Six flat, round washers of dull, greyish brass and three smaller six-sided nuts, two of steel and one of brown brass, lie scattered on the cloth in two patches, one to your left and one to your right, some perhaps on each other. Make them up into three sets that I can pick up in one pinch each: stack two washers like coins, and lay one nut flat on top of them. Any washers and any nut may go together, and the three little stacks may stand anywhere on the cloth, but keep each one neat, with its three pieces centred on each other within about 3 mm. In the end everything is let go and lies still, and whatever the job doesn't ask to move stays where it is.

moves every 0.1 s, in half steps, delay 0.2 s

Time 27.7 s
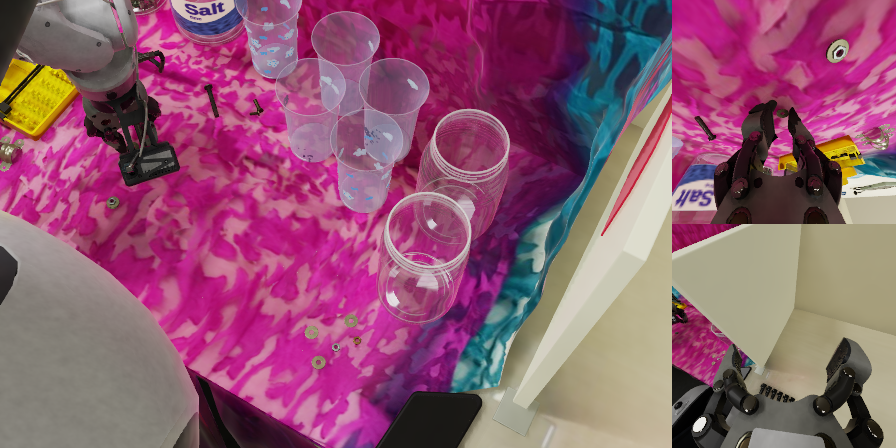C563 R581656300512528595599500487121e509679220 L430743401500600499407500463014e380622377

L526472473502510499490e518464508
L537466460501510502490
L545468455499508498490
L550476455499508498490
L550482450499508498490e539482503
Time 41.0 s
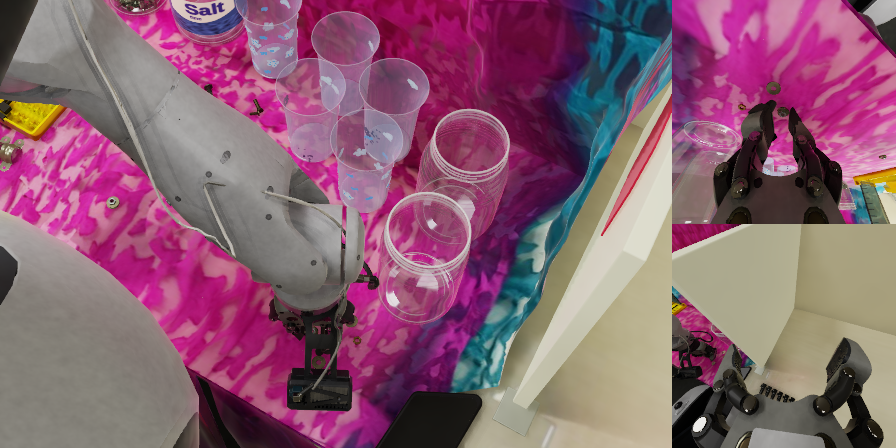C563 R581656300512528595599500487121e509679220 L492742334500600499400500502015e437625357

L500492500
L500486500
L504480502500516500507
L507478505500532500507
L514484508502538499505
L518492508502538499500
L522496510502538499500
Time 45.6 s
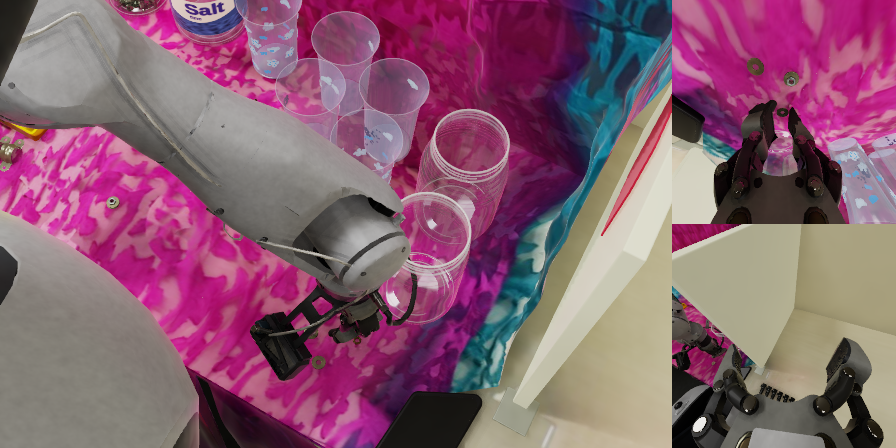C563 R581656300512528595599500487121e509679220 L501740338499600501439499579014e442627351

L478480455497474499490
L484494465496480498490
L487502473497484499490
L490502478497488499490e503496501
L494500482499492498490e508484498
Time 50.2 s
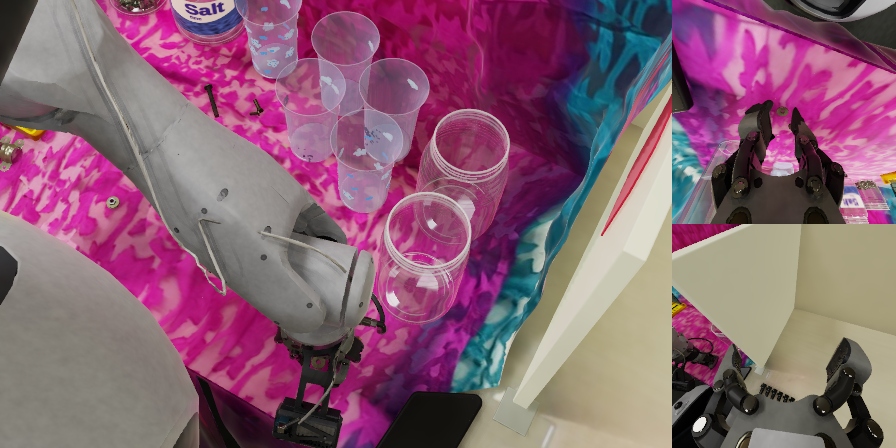C563 R581656300512528595599500487121e509679220 L493742325500600499402500522022e439628354

L516476511500498500494e515470494
L529484518e521474485
L534492526
L530496524
L524498518
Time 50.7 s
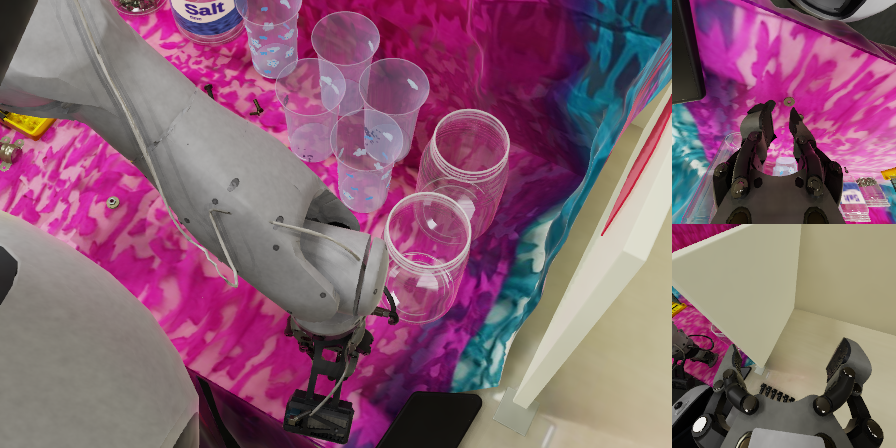C563 R581656300512528595599500487121e509679220 L498738328500600499402500522017e441625352

L519500512
L514502508
L513502506e514494485
L511502507e514494485
L513502514
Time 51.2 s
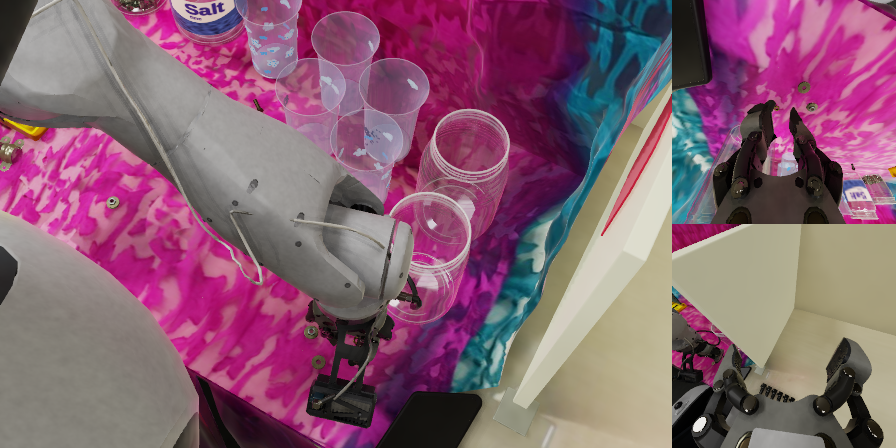C563 R581656300512528595599500487121e509679220 L503738330500600498402501521017e443625349

L514502513
L509502507
hold
hold
hold
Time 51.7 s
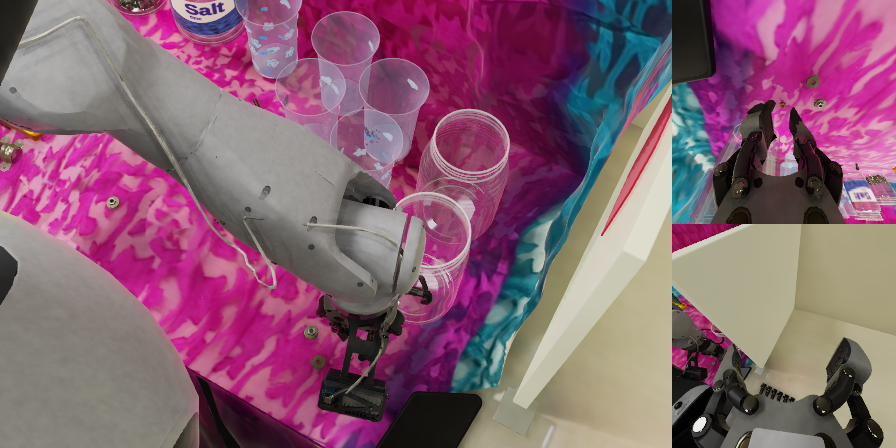C563 R581656300512528595599500487121e509679220 L505739332500600499402501521017e445625347

hold
L500514500
L500528500
L499526498
L499518498
L500510500
L500506500
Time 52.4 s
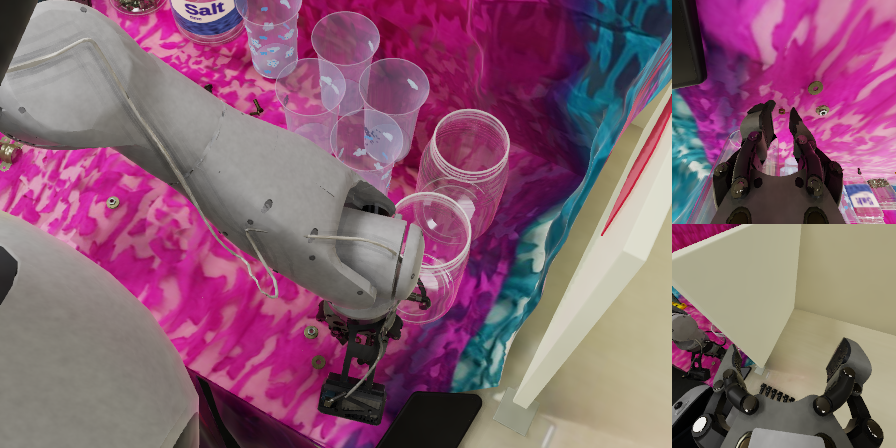C563 R581656300512528595599500487121e509679220 L505743332500600499402500521017e445628345

hold
hold
L500502500500500500484
L500502500500500500484
L498502501500500500493
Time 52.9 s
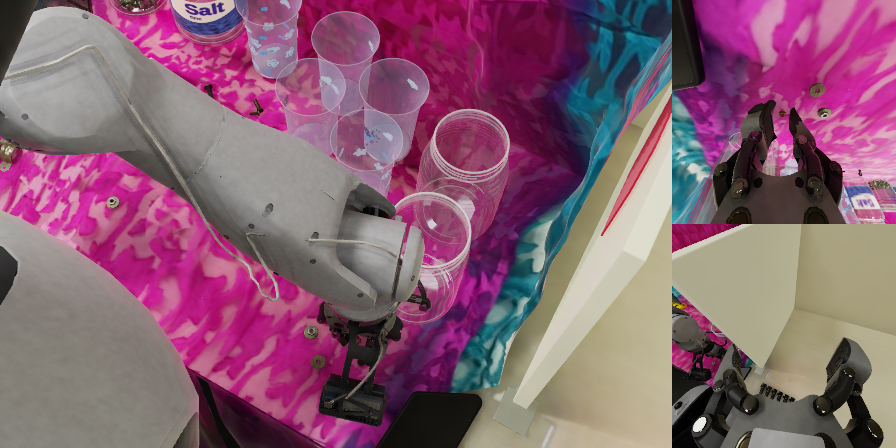C563 R581656300512528595599500487121e509679220 L505744332500600499402501521008e445629345

L498502501500500500493
L500502500500500500493
L500494500
L498488501
L491480496500492500493
L487474494500484500493
L478474485500486500493
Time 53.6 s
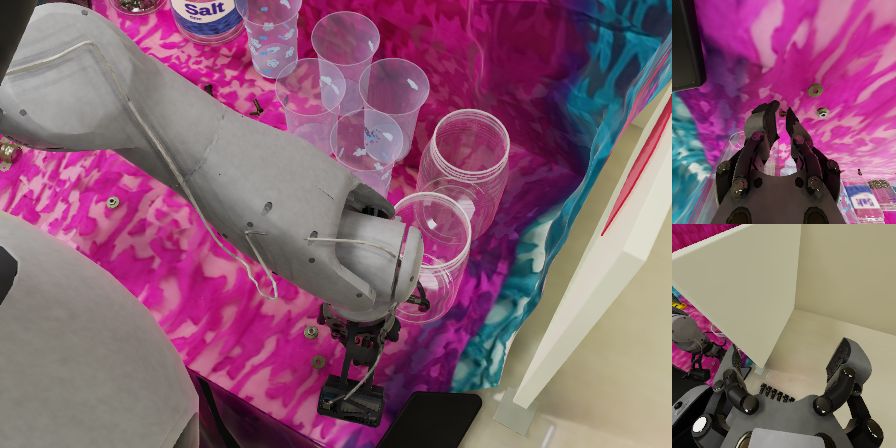C563 R581656300512528595599500487121e509679220 L504742332500600500402500519008e445628346

L474478483500490500493
L474482483500494500493
L479484487499494498493
L485488490
L493492495
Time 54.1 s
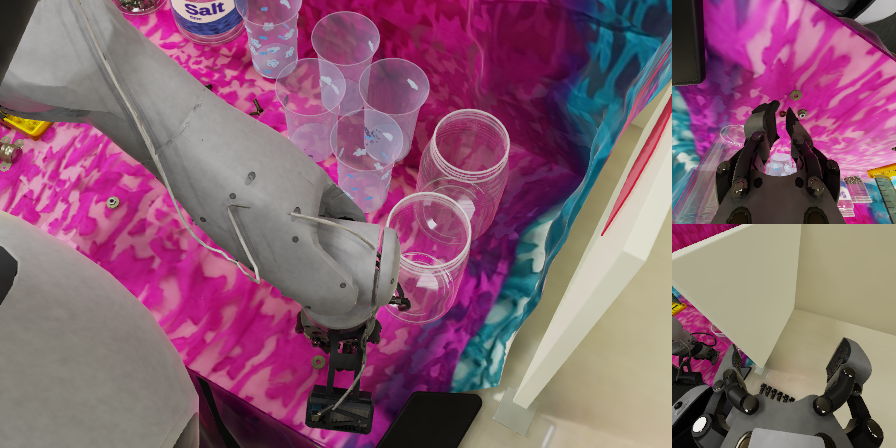C563 R581656300512528595599500487121e509679220 L497737328500600500400500510008e441624352

L494496497500494500493
L491498496500492500493
L490500494500494500493
L490500492500494500493
L489500493500492500493
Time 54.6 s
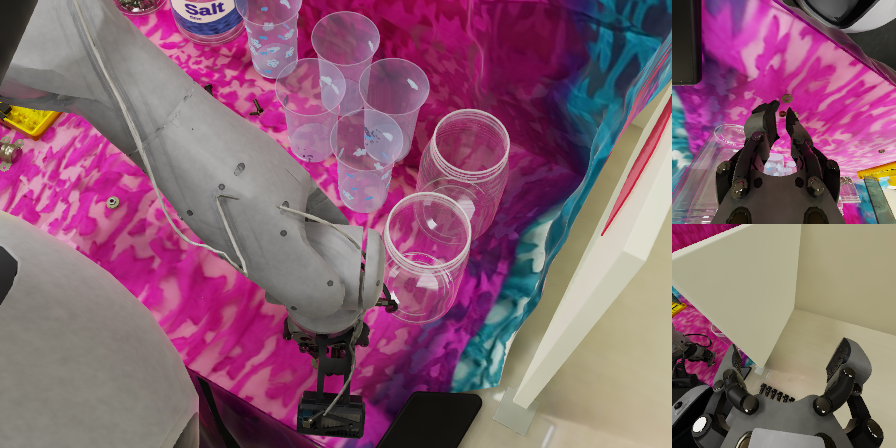C563 R581656300512528595599500487121e509679220 L495737326500600500400500506008e440623354

L493500495
hold
hold
hold
hold
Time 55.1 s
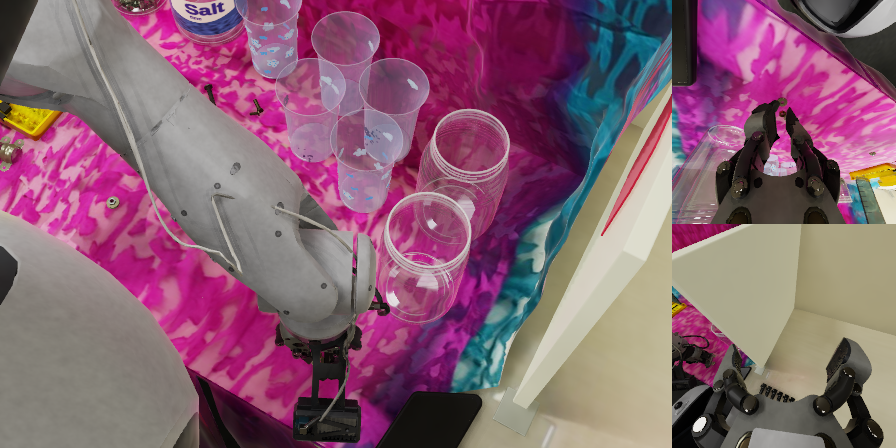C563 R581656300512528595599500487121e509679220 L494737325500600500400500502008e440624354

L502508499
L502514499
L500512500
L499512498
L500514500
L500514500
L500512500
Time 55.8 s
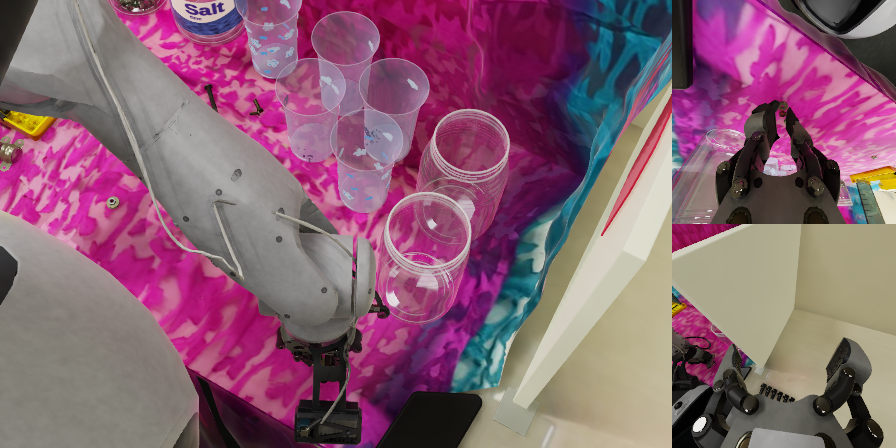C563 R581656300512528595599500487121e509679220 L494740325500600500400500502008e440625354

L500512500
L500508500
Le495510503
Le495508503
hold
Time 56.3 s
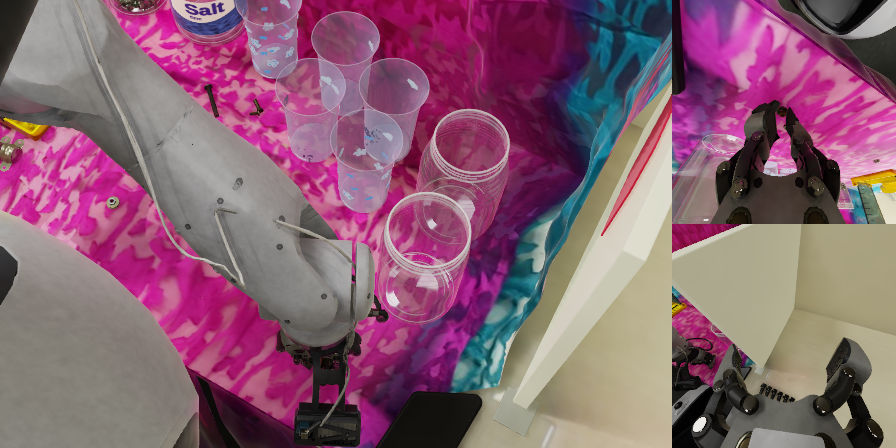C563 R581656300512528595599500487121e509679220 L494742325500600500400500502008e440627353

hold
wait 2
L503500501
hold
hold
L501500497500500500514
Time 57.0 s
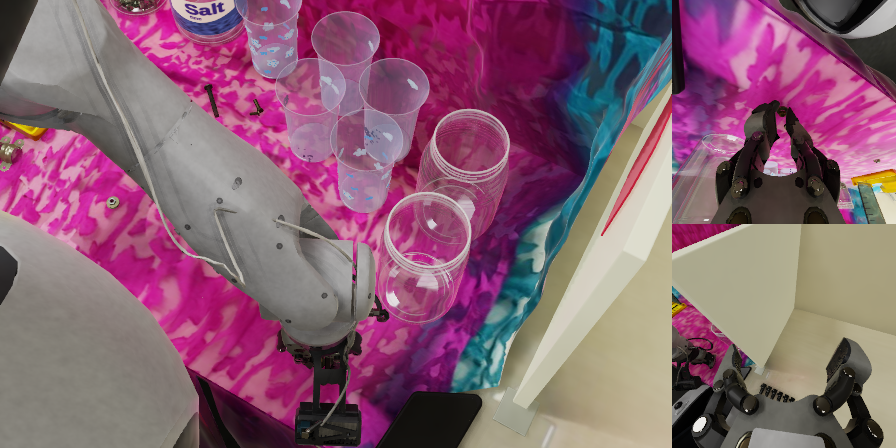C563 R581656300512528595599500487121e509679220 L494742326500600500400500502008e439628353

L499500498500500500507
hold
hold
hold
hold
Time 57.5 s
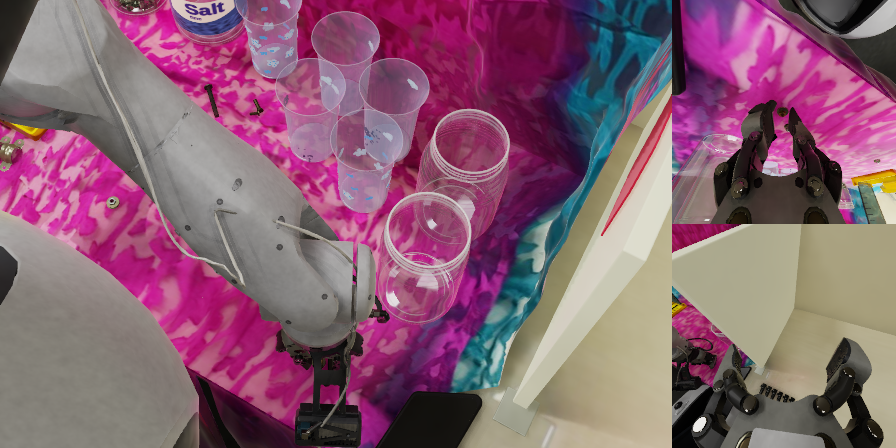C563 R581656300512528595599500487121e509679220 L494742325500600500400500502015e439627353

L501492502
L500486500
L500472504
L499462505
L499444514500500500540
L496430521500500500540
L492426530501500497533
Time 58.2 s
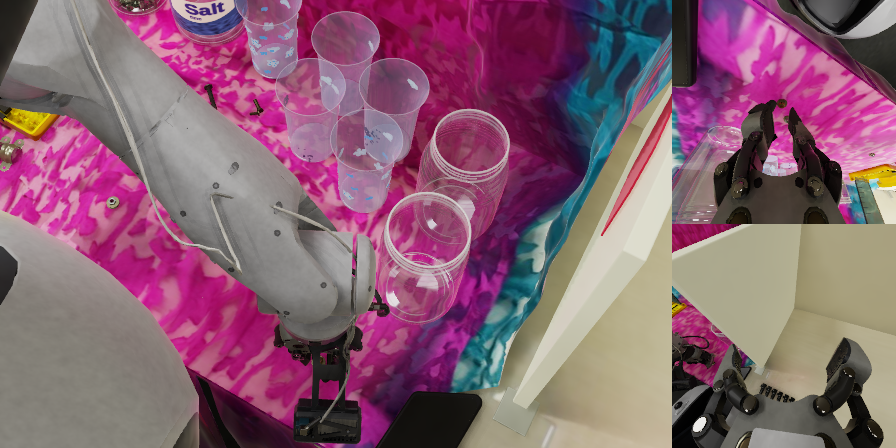C563 R581656300512528595599500487121e509679220 L493735325499600499400499502026e438622356

L490428534501500497515
L491444528502500499506
L496460521
L496480509
L501492506e505482497
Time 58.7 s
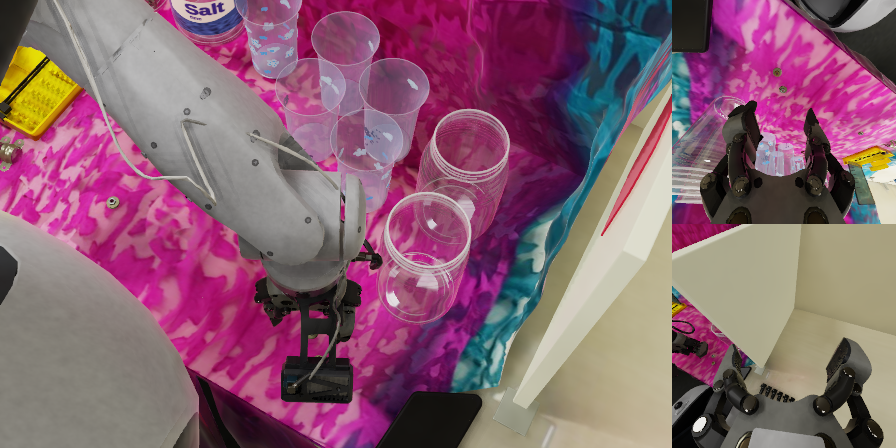C563 R581656300512528595599500487121e509679220 L491720331500600499400500502059e434611362

Le506488494
L500500504
hold
hold
hold
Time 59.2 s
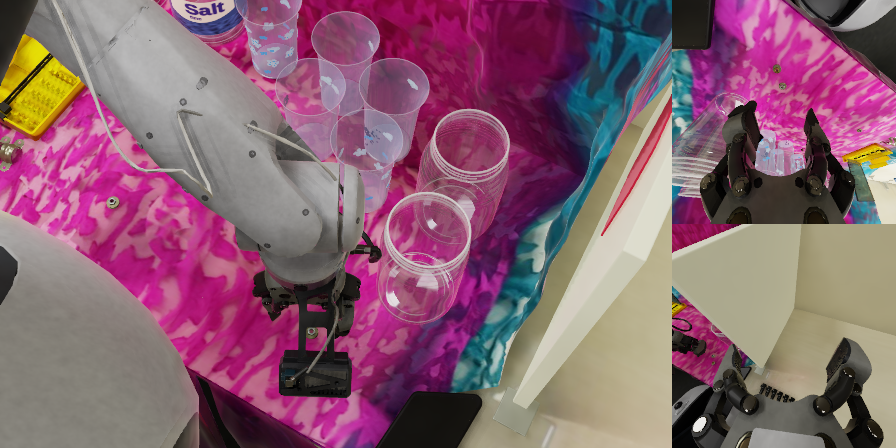C563 R581656300512528595599500487121e509679220 L491719332501600499400501502060e433609362

hold
hold
hold
hold
hold
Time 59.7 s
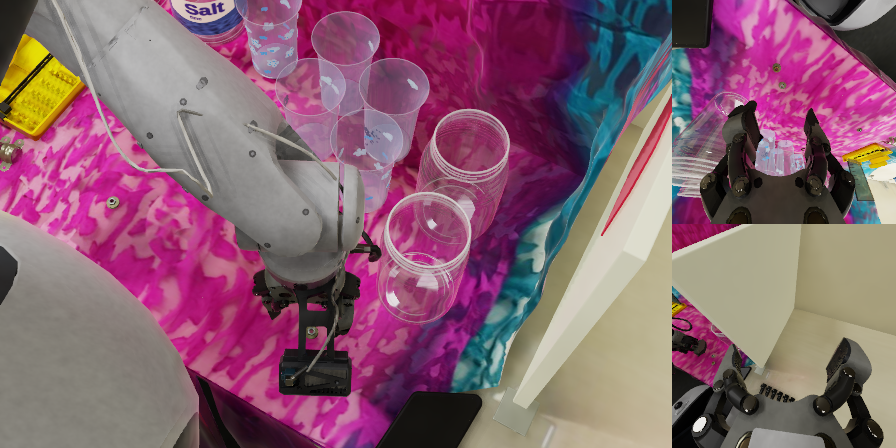C563 R581656300512528595599500487121e509679220 L491719332501600500400501502060e433609362

hold
hold
hold
hold
hold
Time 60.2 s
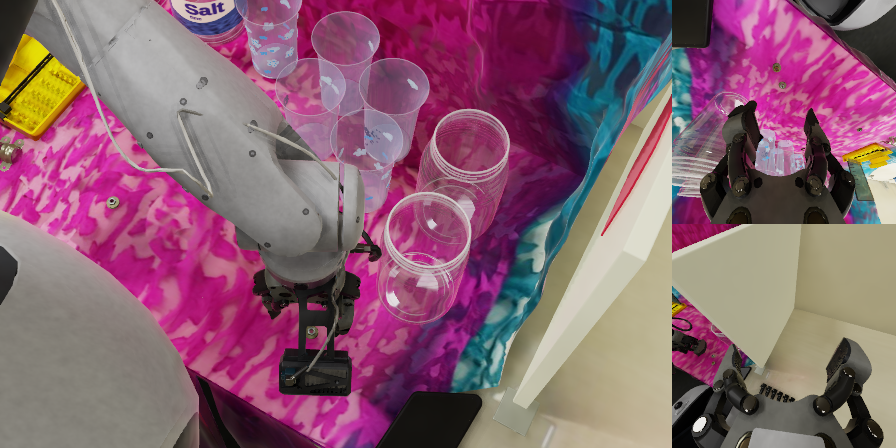C563 R581656300512528595599500487121e509679220 L491719332501600500400501502060e433609362

done
